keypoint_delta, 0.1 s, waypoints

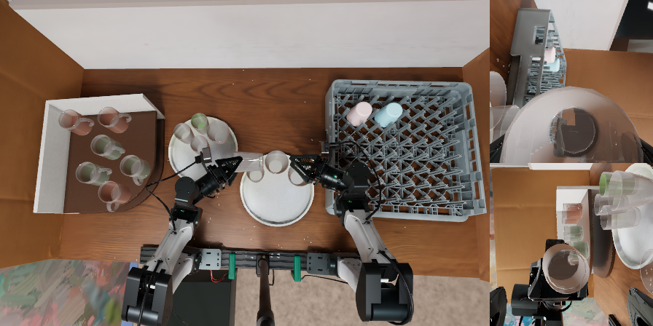R 100 818 170, -90 11 42, 9 99 -6, 72. L -73 824 170, 81 10 58, 7 -99 8, 63. Camera 1042, -6 98 20, 100 6 0

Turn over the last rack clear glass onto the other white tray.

R553488468488521487529520530 L542470477505571500461540505
